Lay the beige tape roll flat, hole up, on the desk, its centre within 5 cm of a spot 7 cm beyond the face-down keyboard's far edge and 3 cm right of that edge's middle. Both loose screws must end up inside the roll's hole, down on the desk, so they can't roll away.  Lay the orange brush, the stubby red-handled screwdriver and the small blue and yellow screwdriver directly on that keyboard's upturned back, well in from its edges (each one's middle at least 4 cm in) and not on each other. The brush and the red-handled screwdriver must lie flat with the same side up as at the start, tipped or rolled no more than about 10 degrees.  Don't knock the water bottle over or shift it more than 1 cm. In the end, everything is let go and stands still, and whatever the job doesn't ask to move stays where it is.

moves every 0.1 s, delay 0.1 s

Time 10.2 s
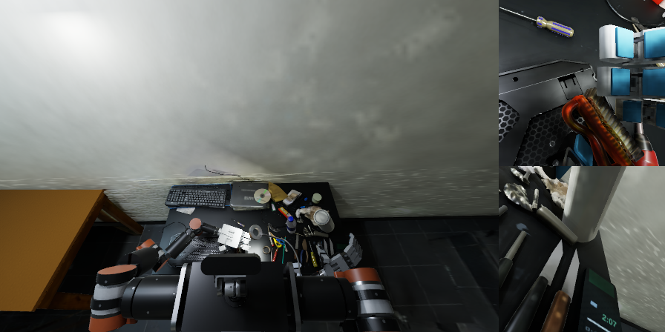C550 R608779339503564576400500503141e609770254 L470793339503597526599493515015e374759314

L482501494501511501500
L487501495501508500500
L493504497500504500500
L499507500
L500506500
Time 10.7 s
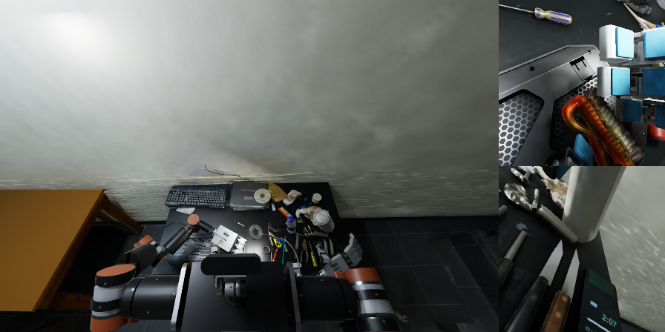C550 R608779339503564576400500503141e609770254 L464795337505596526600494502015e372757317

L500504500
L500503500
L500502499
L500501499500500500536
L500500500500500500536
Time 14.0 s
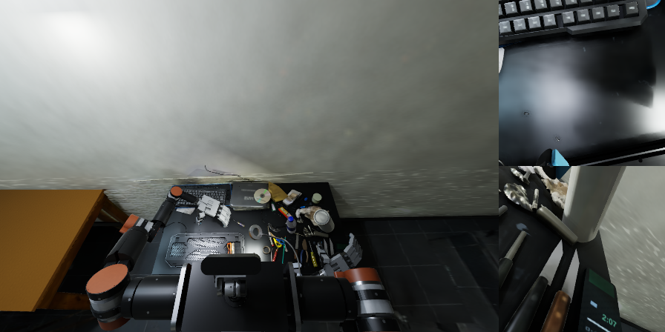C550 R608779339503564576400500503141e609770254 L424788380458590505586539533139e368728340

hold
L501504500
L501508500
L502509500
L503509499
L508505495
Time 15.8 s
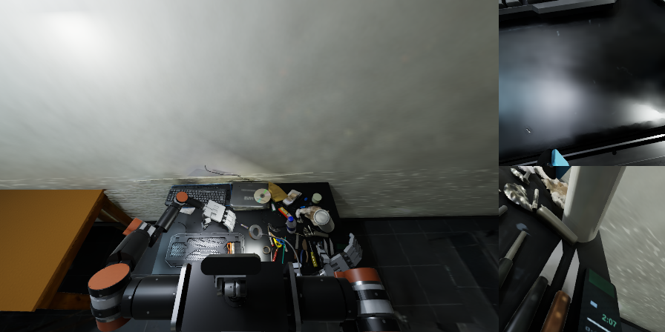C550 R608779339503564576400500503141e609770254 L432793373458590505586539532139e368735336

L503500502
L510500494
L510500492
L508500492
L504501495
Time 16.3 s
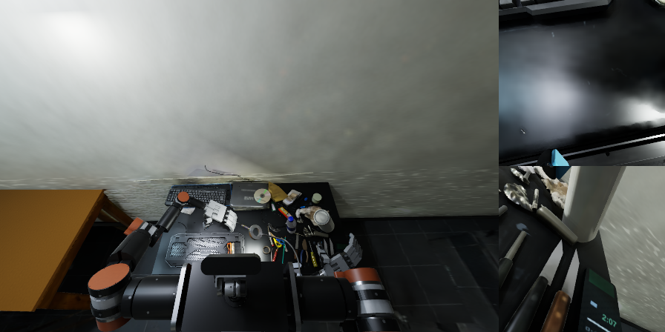C550 R608779339503564576400500503141e609770254 L435792372458590505586539533139e369735336

hold
hold
hold
L497500507
L494500514500499500500
L499499520500497499500
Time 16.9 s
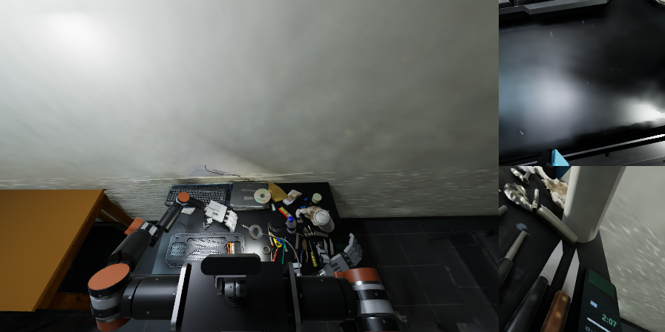C550 R608779339503564576400500503141e609770254 L434793374457590505586539533139e370734336

L505499524500497499500
L500500500500500500500
L500500500500500500500
L500498497
hold
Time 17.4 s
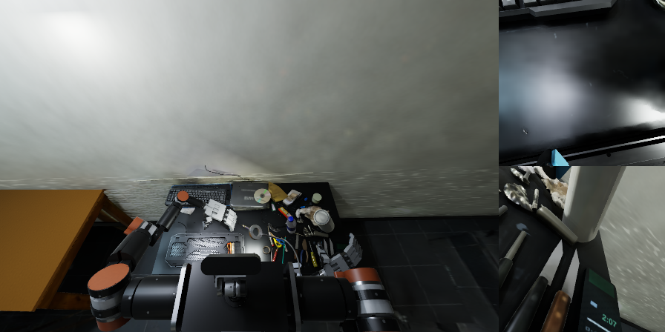C550 R608779339503564576400500503141e609770254 L434792373458590503586539533140e370733337

hold
hold
L502499508
L503497515
L504497516501498500500
L504499516502497499500
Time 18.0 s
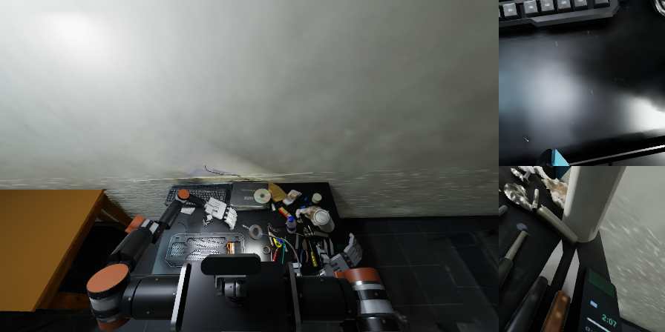C550 R608779339503564576400500503141e609770254 L434792378457590504585539534140e374730339

L505501508
L507503500
L509502494
L511500489
L511501488
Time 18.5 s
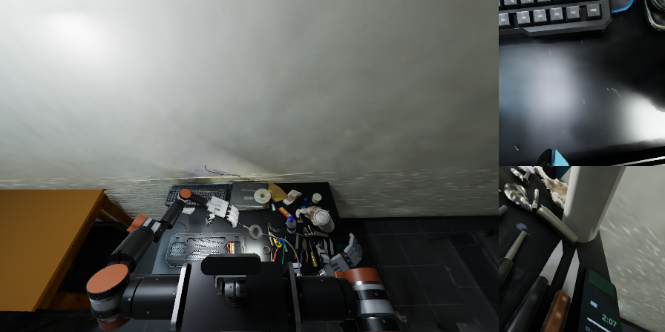C550 R608779339503564576400500503141e609770254 L439792378458591504585538536140e376730339

L511501488
L512501489
L513501489
L512500490
L511500491
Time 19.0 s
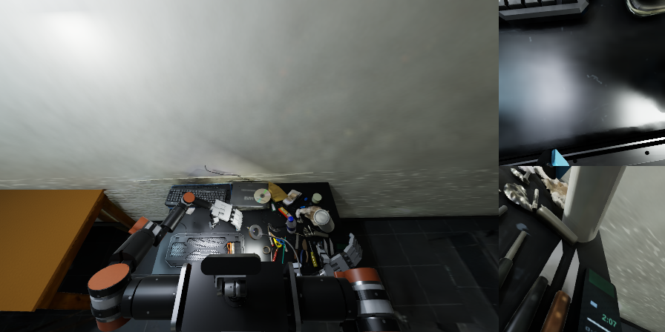C550 R608779339503564576400500503141e609770254 L445792372458591504585538536140e375734336

L506501495
hold
hold
hold
L507493500500498499493
L514486500500496497493
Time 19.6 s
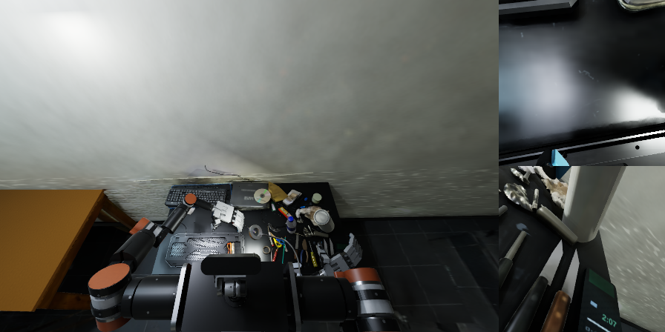C550 R608779339503564576400500503141e609770254 L448791371459591503585537537138e376737334

L532493499501492493473
L548501497502487489475
L553509494502486488477
L555514495502486488474
L556516495501485488476
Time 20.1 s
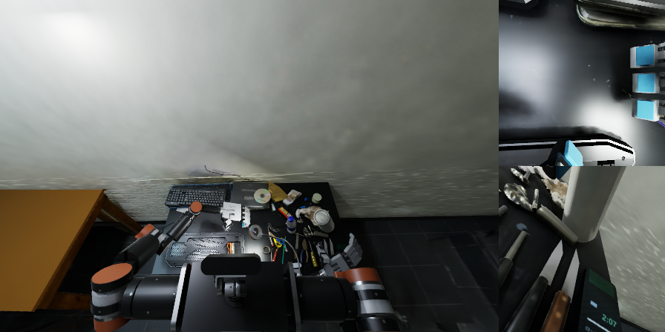C550 R608779339503564576400500503141e609770254 L473792371476597500579519558073e382747326

L555516494501485488476
L547514494501488489484
L540513494500490490484
L531509495499491493493
L523506496499494495493
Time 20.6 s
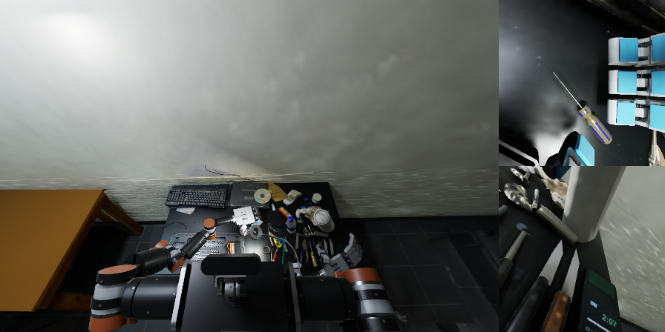C550 R608779339503564576400500503141e609770254 L496799369495600499566504575027e397757311

L512503498500497497500
L503500498
hold
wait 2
L499503500500497500500
L499505499500493500500
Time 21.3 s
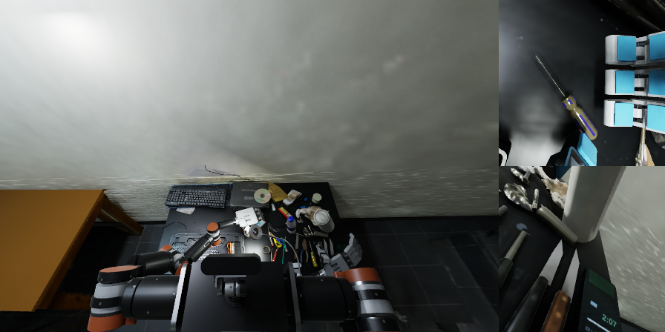C550 R608779339503564576400500503141e609770254 L499800369498600499562502578018e402758306

L500505498500492500500
L500506498500492500500
L500507498500495500500
L500507498e498502498
L500506499e497500502
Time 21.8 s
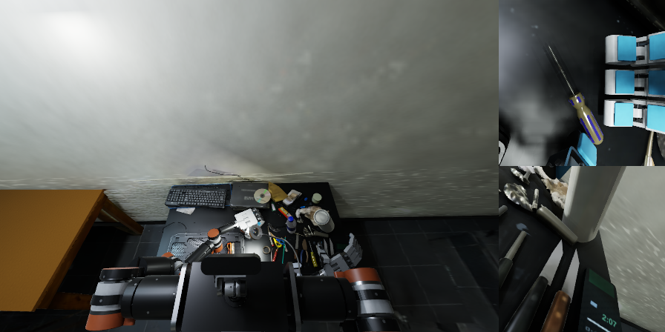C550 R608779339503564576400500503141e609770254 L499804369498600499553502585018e403761300

L500507500
L500505500
L500502500
L500502500
L500502500
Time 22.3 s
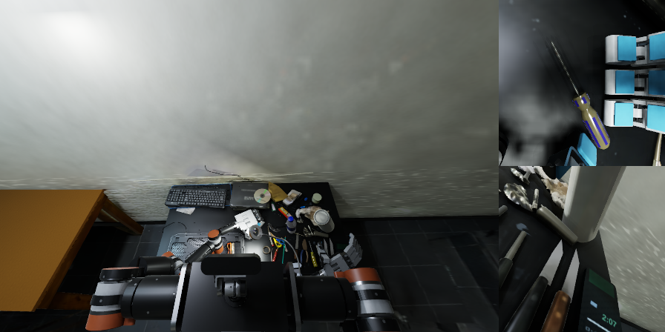C550 R608779339503564576400500503141e609770254 L499806369497600500554502584019e403761300

hold
Le495500503
Le495500503
hold
hold
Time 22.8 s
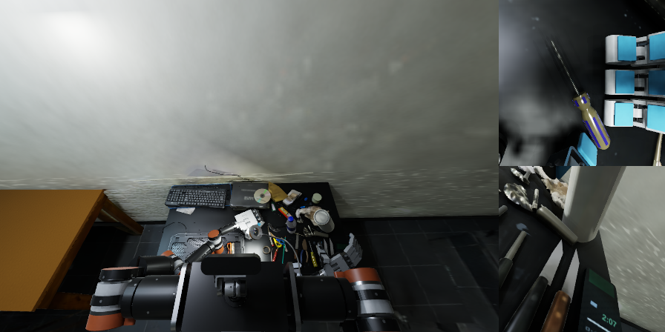C550 R608779339503564576400500503141e609770254 L499806369498600499554502584018e402761301

hold
hold
L500501500500499500494
L500502500500499500494
L500502499500500500494
hold
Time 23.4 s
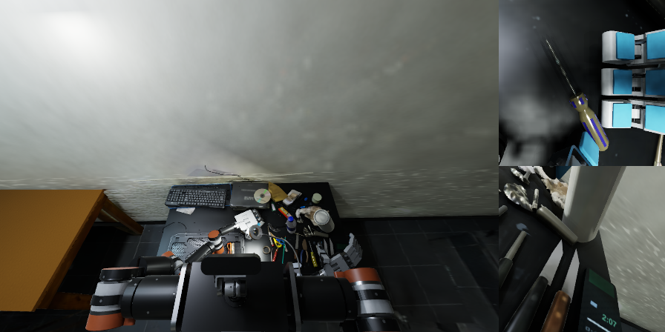C550 R608779339503564576400500503141e609770254 L499806369498600500553502585011e403761300

L500502500499500500492
L500502500500500500493
L500500500
L500500500500500500500
L499498502
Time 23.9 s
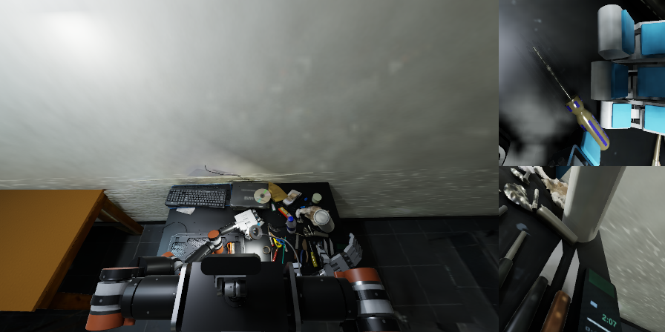C550 R608779339503564576400500503141e609770254 L498806369497600501553501585000e402761300

L500495500
hold
hold
hold
hold
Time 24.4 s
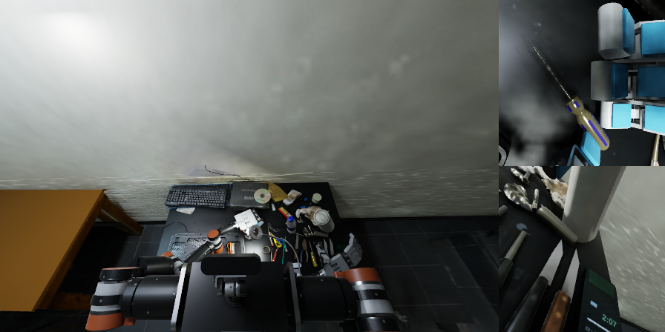C550 R608779339503564576400500503141e609770254 L498805369498600500553501585000e402761300

hold
hold
L500501500
hold
L501500500
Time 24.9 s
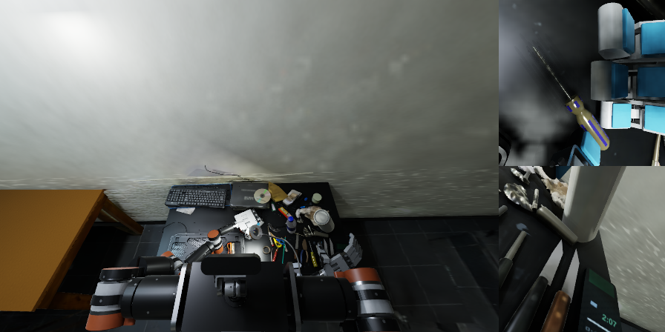C550 R608779339503564576400500503141e609770254 L498805369497600501553501585000e401761301

L502500500
L501490500
L501480500e483499514
L500488500e487499511
L499498500
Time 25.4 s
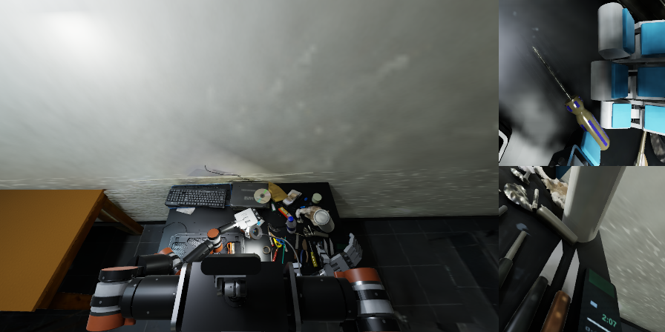C550 R608779339503564576400500503141e609770254 L499800369498600500553501585000e397761303

hold
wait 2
L489496496499501500500
L478492493500502500500
L463489490502503501500
L452486485501504501500
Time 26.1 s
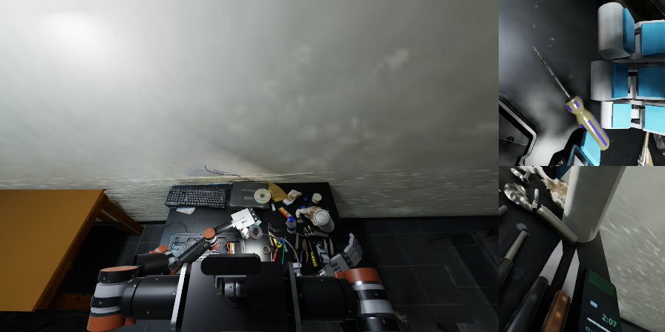C550 R608779339503564576400500503141e609770254 L490796365499600499555502583000e384762305

L442490484503506501500
L440494483503506501500
L439499482501505501500
L440502482501505501500
L440504482501505501500
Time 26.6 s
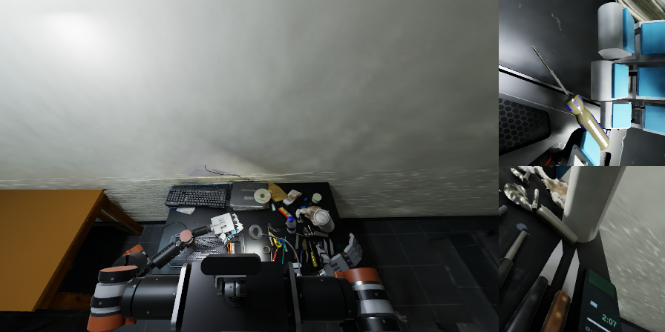C550 R608779339503564576400500503141e609770254 L458793355498600503564499577000e351762302

L441505482501505500500e459497469
L441506482501504500500e462495468
L442506482501504501500
L449506484501504501500
L457505486500503501500
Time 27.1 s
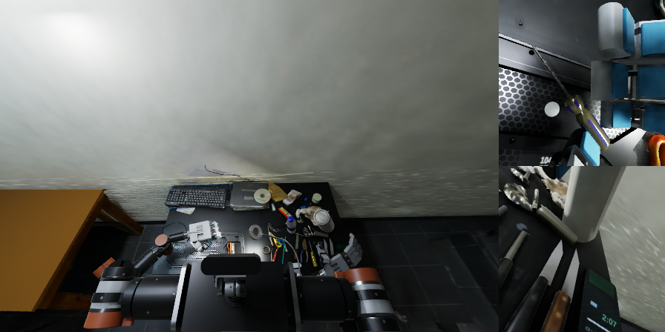C550 R608779339503564576400500503141e609770254 L428795345498600506571497570000e331758288

L468503489500503501500
L476503493
L488505497
L497508499
L500506500
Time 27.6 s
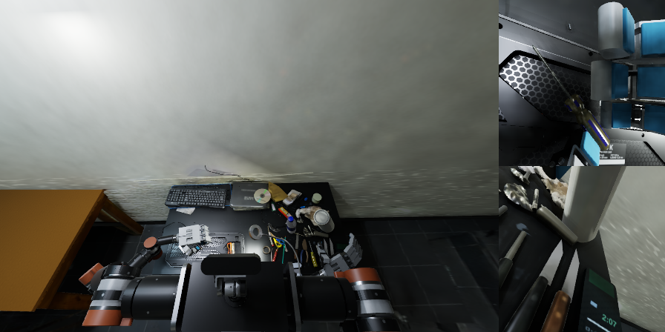C550 R608779339503564576400500503141e609770254 L417797342497600506573498569000e324754283

L500504500
L500503500
L500502500
L500501500500501500523
L500501500500501500523
